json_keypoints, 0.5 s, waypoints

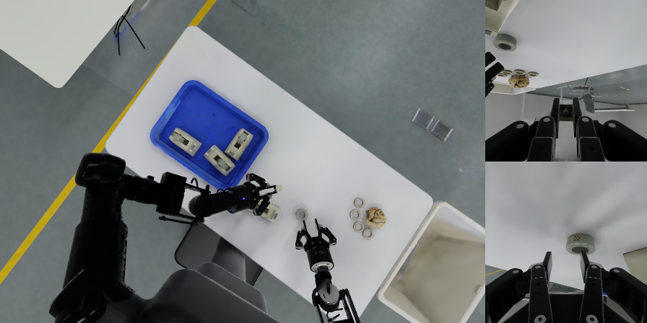R 286 -163 47, 54 40 -73, -68 73 -10, 39. L 309 33 148, 58 -58 -57, 71 71 -1, 17. Camera 306 148 1003, 3 2 -100, 56 -83 0
{"right": {"points": [220.2, -211.2, 134.9, 305.5, -184.2, 49.7, 265.6, -141.2, 43.8]}, "left": {"points": [239.6, 102.5, 217.0, 321.9, 45.8, 148.2, 296.0, 19.8, 148.4]}}

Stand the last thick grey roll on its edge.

{"right": {"points": [215.8, -191.4, 133.9, 300.4, -161.1, 49.0, 263.2, -114.9, 49.1]}, "left": {"points": [239.5, 102.5, 216.8, 319.9, 43.8, 148.1, 297.9, 21.7, 148.3]}}
